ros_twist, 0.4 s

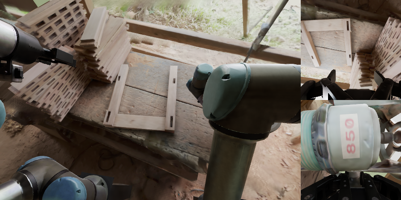R 329 -299 123, -80 -60 -1, -4 4 100, 24. L 381 359 437, 49 -1 -87, 2 100 -1, 87. Camera 78 -7 763, 50 14 -86, 15 -99 -7

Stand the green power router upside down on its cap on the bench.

right_twist: {linear: {x: -0.007, y: 0.009, z: -0.008}, angular: {x: 0.05, y: 0.05, z: 0.00}}
right_gripper: {position: 0.066}
left_twist: {linear: {x: 0.000, y: 0.000, z: 0.000}, angular: {x: 0.00, y: 0.00, z: 0.00}}
left_gripper: {position: 0.088}
